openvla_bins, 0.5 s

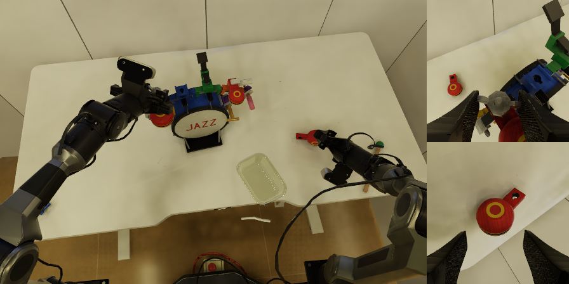R 324 -7 893, -23 -37 90, -83 -40 -38, 66. L -139 -122 753, 27 -38 89, 93 34 -14, 44. Camera 868, -1 -43 -90

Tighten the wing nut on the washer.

128 128 128 128 128 128 168 128 129 128 126 155 188 101
